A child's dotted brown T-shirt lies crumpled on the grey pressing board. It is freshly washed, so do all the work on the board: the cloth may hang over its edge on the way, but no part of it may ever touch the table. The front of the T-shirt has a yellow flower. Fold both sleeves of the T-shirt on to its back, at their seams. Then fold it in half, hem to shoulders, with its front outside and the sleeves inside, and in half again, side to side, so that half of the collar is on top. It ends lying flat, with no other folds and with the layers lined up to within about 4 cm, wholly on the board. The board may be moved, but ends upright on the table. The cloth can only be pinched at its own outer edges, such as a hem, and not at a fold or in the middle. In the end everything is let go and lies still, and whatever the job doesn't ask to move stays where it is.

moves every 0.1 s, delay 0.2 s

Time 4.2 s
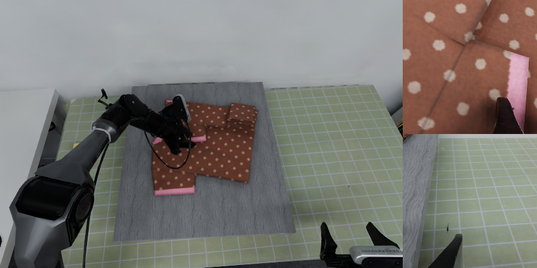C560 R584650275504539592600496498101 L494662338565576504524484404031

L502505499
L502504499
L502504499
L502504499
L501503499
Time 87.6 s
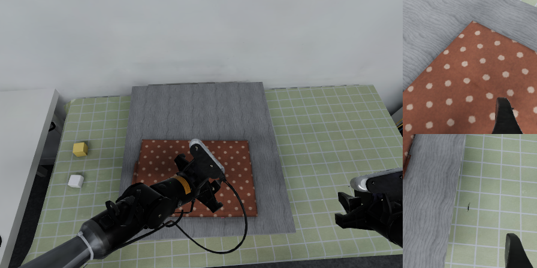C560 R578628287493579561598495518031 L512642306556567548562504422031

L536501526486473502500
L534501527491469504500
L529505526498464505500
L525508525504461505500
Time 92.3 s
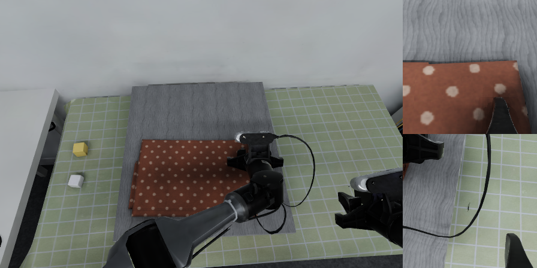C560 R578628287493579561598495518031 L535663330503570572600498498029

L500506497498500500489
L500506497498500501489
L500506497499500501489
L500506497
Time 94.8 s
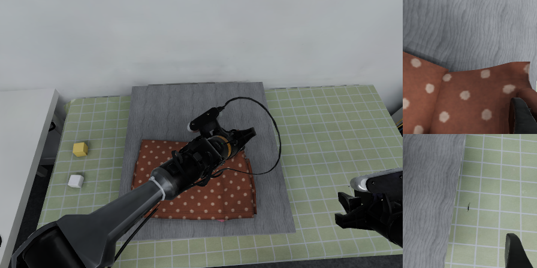C560 R578628287493579561598495518031 L524643329543572555577439519012

L456458499492497489490
L467469496494500493490
L478477495497502495490
L485481494498502497490
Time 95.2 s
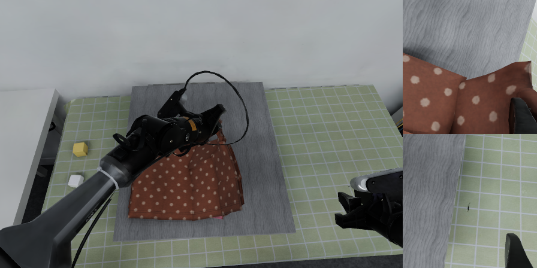C560 R578628287493579561598495518031 L509631331550570550564431533012

L488482494499502497490
L489481496500502497490
L491481496501502497490
L492481496501502498490
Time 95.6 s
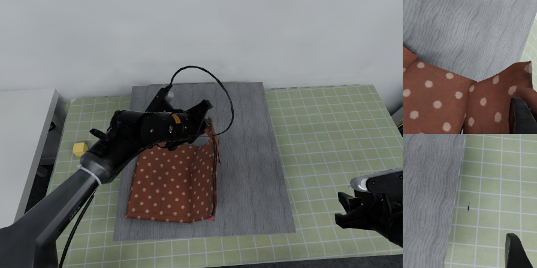C560 R578628287493579561598495518031 L504629331552571547562431537012

L492482496501502498490
L492482496501502498490
L495482496502502498490
L498483496503502498490
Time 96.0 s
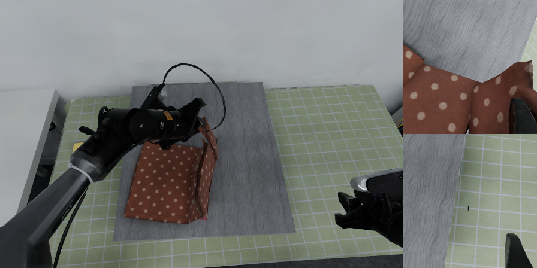C560 R578628287493579561598495518031 L500628331553572545561430539012

L500484496503503499490
L501484496503503499490
L501484496503502499490
L501484497503502499490
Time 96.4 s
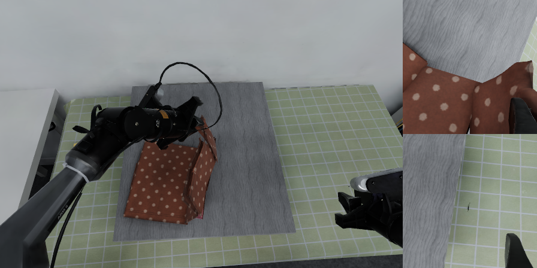C560 R578628287493579561598495518031 L500628331554571545560430538012

L501486498503502499490
L501490499
L501494499
L500497500
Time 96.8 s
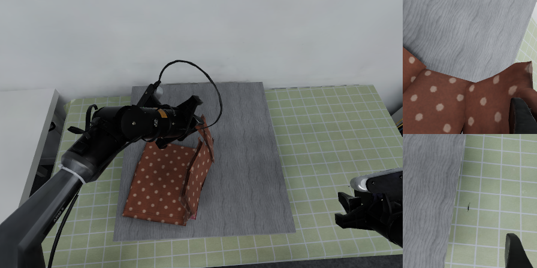C560 R578628287493579561598495518031 L500625330555570545561429536012

hold
hold
hold
hold
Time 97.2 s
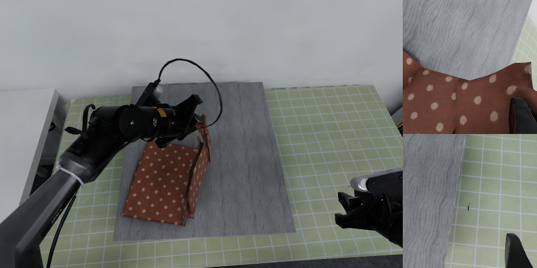C560 R578628287493579561598495518031 L500624330555570546561429535012

hold
hold
hold
hold
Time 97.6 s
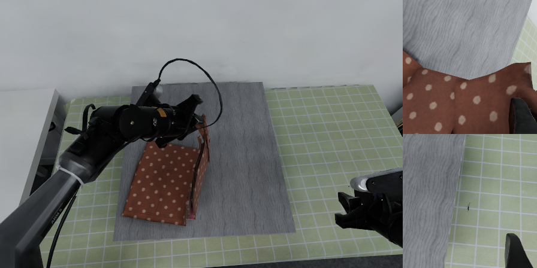C560 R578628287493579561598495518031 L500624330555570546561429535012

hold
hold
hold
hold
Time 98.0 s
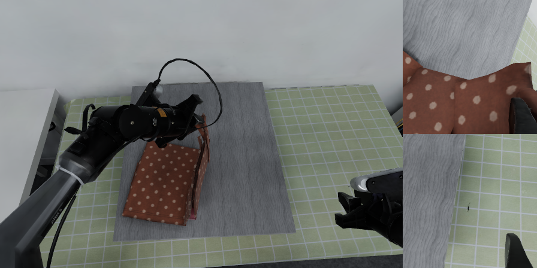C560 R578628287493579561598495518031 L500624330555570546561429535012

hold
L486503499503502499490
L471505498506505497490
L466507499508506497490
L465511501511506498490
L464514502513506499490
L468515503512505499490
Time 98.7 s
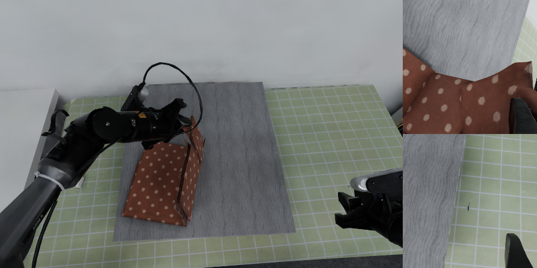C560 R578628287493579561598495518031 L491625329560565546560425528012

L468519504512504500490
L468523504512503501490
L471523503511503502490
L472527503511503502490
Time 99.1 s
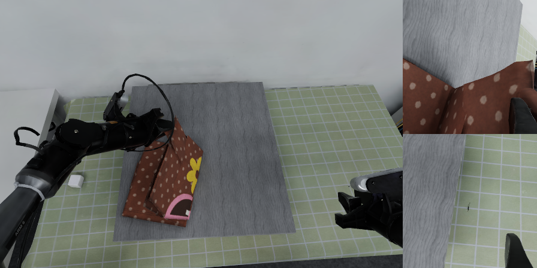C560 R578628287493579561598495518031 L480629330564558551560421514012

L475529502510503502490
L477531501509502502490
L486525500504502501490
L491523499503502501490
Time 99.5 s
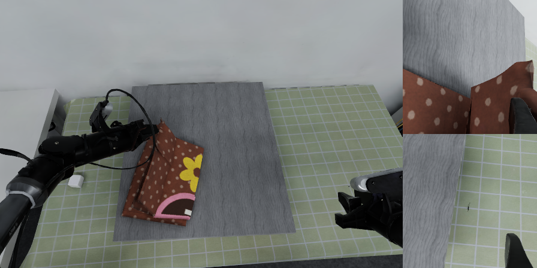C560 R578628287493579561598495518031 L469637331563551558562422501012

L493521498502502500490
L493522497503502500490
L494521497
L495518497501501500490
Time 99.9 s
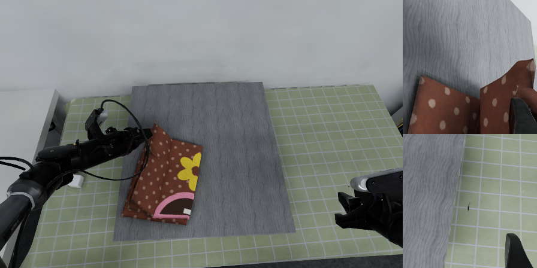C560 R578628287493579561598495518031 L466641332563549560563423497012

L496516497
L497516497500501500490
L497517497
L497517496500502500490
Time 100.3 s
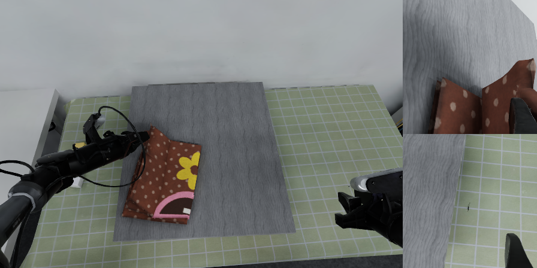C560 R578628287493579561598495518031 L464644332563547562564423494012

L498516496
L499515495
L500514495
L501513495497501500490
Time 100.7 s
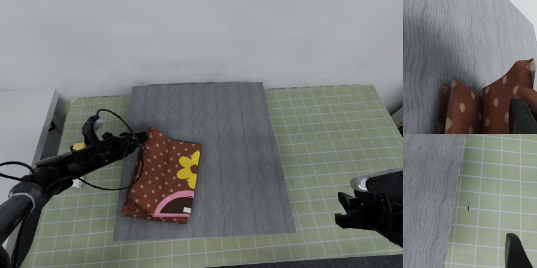C560 R578628287493579561598495518031 L462646332563545563563423492012

L501513495497501500490
L501513495497501500490
L501511496
L501509497
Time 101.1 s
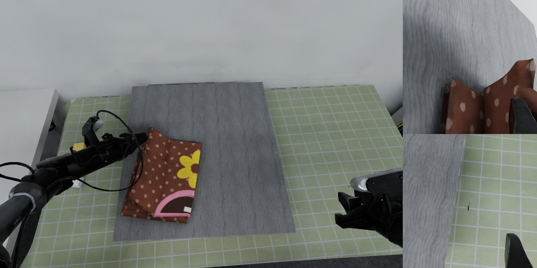C560 R578628287493579561598495518031 L462646332563545563563423492012

L500508498
L500506498
L500505498
L500503499
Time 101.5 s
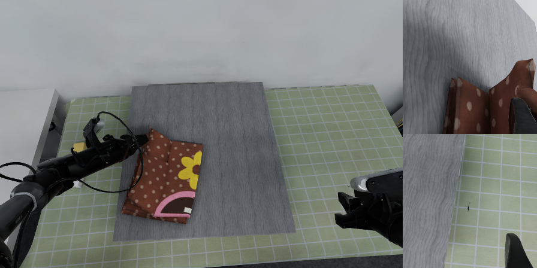C560 R578628287493579561598495518031 L463648332564545562563422492012

hold
hold
hold
hold
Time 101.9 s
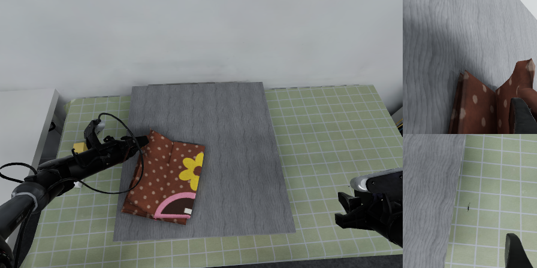C560 R578628287493579561598495518031 L463649331564546562563422493012

hold
hold
hold
hold
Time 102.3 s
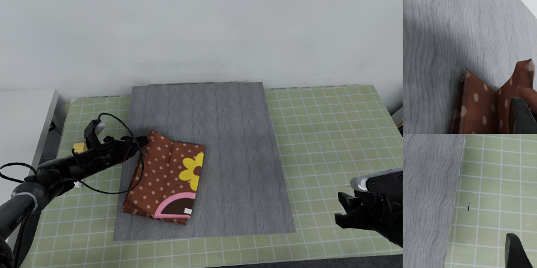C560 R578628287493579561598495518031 L462649331564546562563423493012

hold
L500499500500500500514
L500498500499500500512
L497486496501501501518
L494472493504501500510
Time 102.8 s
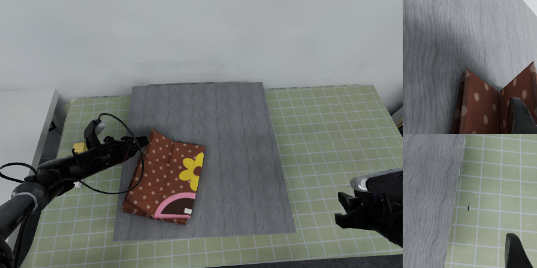C560 R578628287493579561598495518031 L462650331563547561564423493018

L486462481506502503505
L480457470507503506500
L476464455506504511500
L474473446504505514500
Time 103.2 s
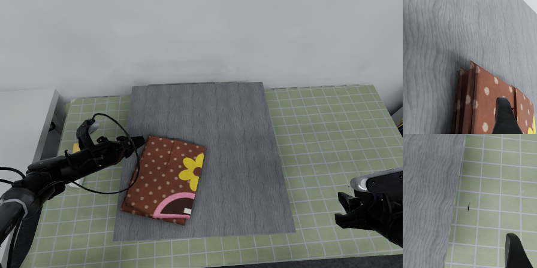C560 R578628287493579561598495518031 L458644327562549562568427490032

L473479441502504518500
L472482440502503521500
L472484440502501524500
L472485441502500526500
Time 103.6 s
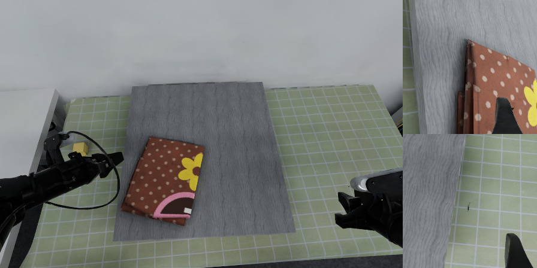C560 R578628287493579561598495518031 L448636311554557562580442484032

L472486441500497528500
L471486441500495530500
L470487441499492531500
L470487441498489531500
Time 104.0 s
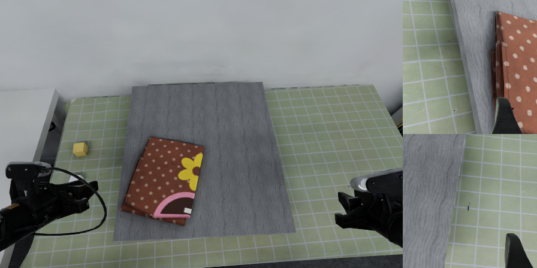C560 R578628287493579561598495518031 L438631292533570564594471483032

L481489460499491520500
L490491480500494510500
L498493494501498502500
L501493499
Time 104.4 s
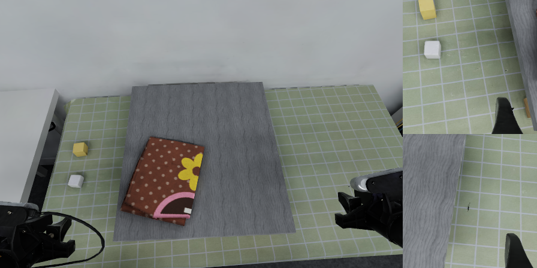C560 R578628287493579561598495518031 L429628275505577563600501491032

L502493500
L503492501
L503494501
L502496501
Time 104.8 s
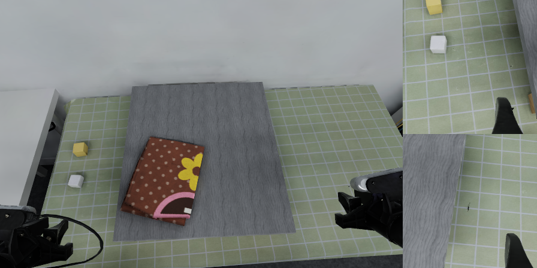C560 R578628287493579561598495518031 L428628274503578563600502493032

L502498501
hold
hold
hold
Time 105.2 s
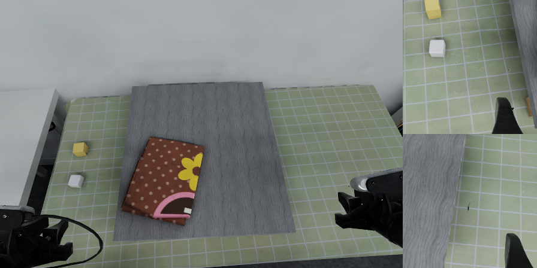C560 R578628287493579561598495518031 L429627274504577564600501493032

hold
hold
hold
hold
hold
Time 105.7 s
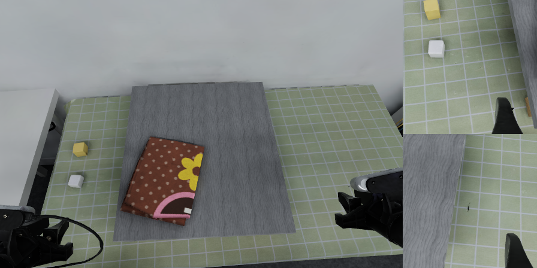C560 R578628287493579561598495518031 L429627274504577564600501492032

hold
hold
hold
hold
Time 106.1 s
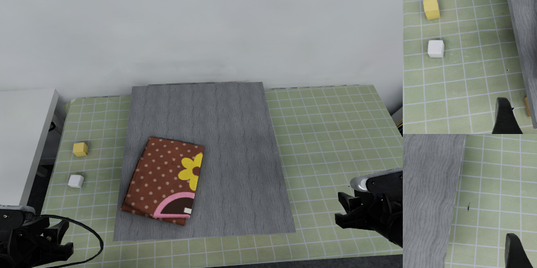C560 R578628287493579561598495518031 L429627274504577564600501492032

hold
hold
hold
hold
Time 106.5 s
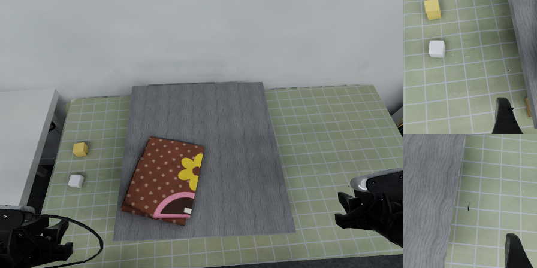C560 R578628287493579561598495518031 L429627274504576564600501493032

done
